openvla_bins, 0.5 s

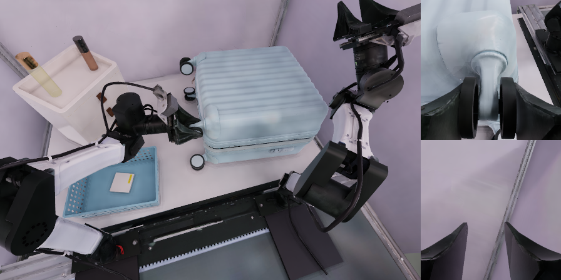R 320 -304 433, -31 -92 -25, 94 -26 -20, 40. L -40 -40 611, 99 -10 12, 15 85 -50, 44. Camera 720, 0 -53 -85

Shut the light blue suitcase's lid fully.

55 143 151 80 72 108 121 126 145 146 109 119 132 9
